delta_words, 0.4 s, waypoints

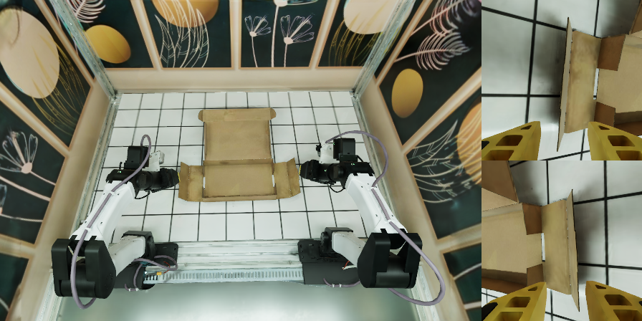R 240 832 419, -41 82 41, 90 44 1, 30. L -238 851 394, 34 85 39, 90 -42 11, 33. Camera 951, 1 87 49, 100 -1 0

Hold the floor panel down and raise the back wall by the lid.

R left 5 down 2 near 5 tipnear 1 ccw 2 tipleft 2 open 1 L right 4 up 18 tipaway 4 cw 3 tipright 3 open 1
